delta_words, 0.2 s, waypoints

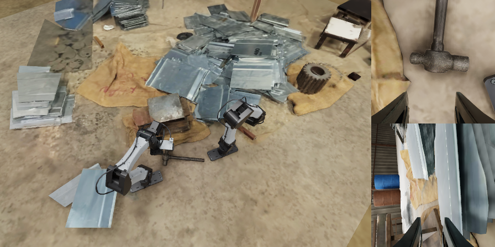R 304 1088 844, -63 31 71, 28 95 -17, 23. L -139 1101 557, 24 96 15, 1 15 -99, 45. Camera 1233, 0 83 56, 100 0 0

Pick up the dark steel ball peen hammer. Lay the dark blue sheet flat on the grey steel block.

R open 1 L right 63 down 40 near 1 tipnear 8 cw 6 tipright 15 open 5
